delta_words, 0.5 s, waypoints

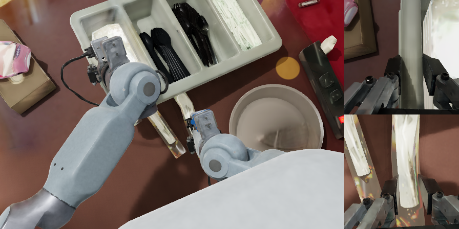R 69 1151 218, -12 94 33, 94 0 34, 25. L -191 1019 375, -41 80 44, 87 20 45, 23. Camera 1191, 0 97 23, 100 0 0

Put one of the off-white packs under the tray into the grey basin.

R right 139 up 70 near 25 tipaway 2 ccw 19 tipleft 1 close 25 L close 23
